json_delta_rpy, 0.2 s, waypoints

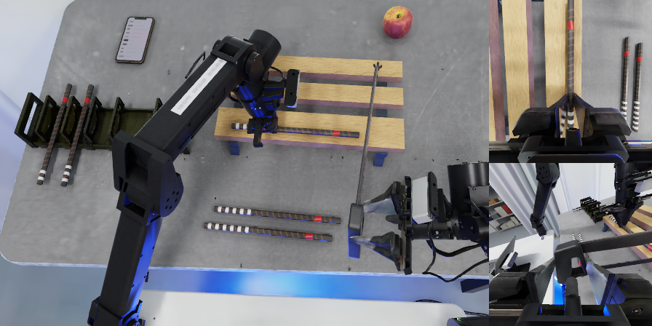R 187 -122 162, 6 92 -40, 95 -18 -27, 56. L 418 31 84, -3 -29 -96, -100 8 1, 12. Camera -16 0 863, 41 10 -91, 5 -99 -9

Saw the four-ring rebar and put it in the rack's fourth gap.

{"right": {"position": {"x": 6.3, "y": -46.5, "z": 0.7}, "rotation": {"roll": -2.5, "pitch": 0.2, "yaw": 1.0}, "grip": 0.17}, "left": {"position": {"x": -11.0, "y": 47.7, "z": 24.9}, "rotation": {"roll": 0.0, "pitch": 0.6, "yaw": 8.0}, "grip": 0.00}}
